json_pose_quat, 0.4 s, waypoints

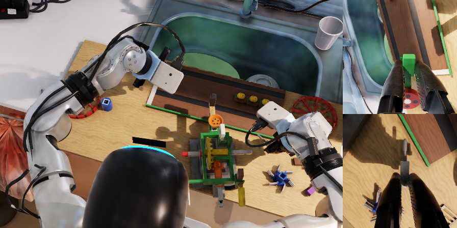R 290 -228 55, 16 22 -96, 77 -64 -1, 10. L 392 35 138, 34 -47 -81, -76 37 -53, 14. Camera -90 -50 860, 47 8 -88, 16 -99 0
{"right": {"position": [0.290, -0.228, 0.055], "rotation": [0.063, -0.897, -0.421, -0.121], "gripper": 0.010}, "left": {"position": [0.392, 0.035, 0.138], "rotation": [0.032, -0.473, 0.826, -0.305], "gripper": 0.014}}

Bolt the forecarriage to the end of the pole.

{"right": {"position": [0.317, -0.189, 0.086], "rotation": [0.085, -0.788, -0.601, -0.104], "gripper": 0.000}, "left": {"position": [0.384, 0.019, 0.149], "rotation": [-0.174, -0.575, 0.652, -0.464], "gripper": 0.000}}
